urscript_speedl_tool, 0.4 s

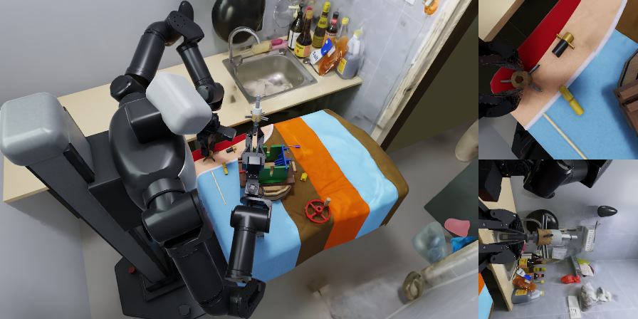R 58 851 734, 8 -15 98, 100 3 -8, 11. L -143 1106 810, -1 100 0, -40 0 -92, 34. Camera 1146, 0 82 57, 100 0 0

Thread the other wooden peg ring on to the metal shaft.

speedl(in_tool([-0.003, -0.100, -0.021, 1.04, -0.05, 0.19]), a=5) # right
rq_move(255) # right
speedl(in_tool([0.000, 0.000, 0.000, 0.00, 0.00, 0.00]), a=5) # left
rq_move(255) # left
